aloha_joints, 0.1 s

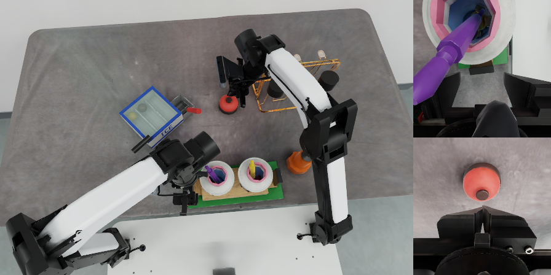R joints 21 135 124 -69 -19 -63, 444 -70 80, 2 38 -92, -100 8 1, 0. L joints -55 87 73 -73 0 -139, 156 76 127, -1 -4 -100, -99 10 0, 62. Camera 35 33 796, 35 -2 -94, -8 -100 -1
[-0.962, 1.513, 1.268, -1.272, 0.008, -2.430, 0.71, 0.369, 2.354, 2.165, -1.210, -0.337, -1.093, 0.00]

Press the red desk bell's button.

[-0.962, 1.513, 1.268, -1.272, 0.008, -2.430, 0.71, 0.370, 2.350, 2.138, -1.181, -0.337, -1.092, 0.00]
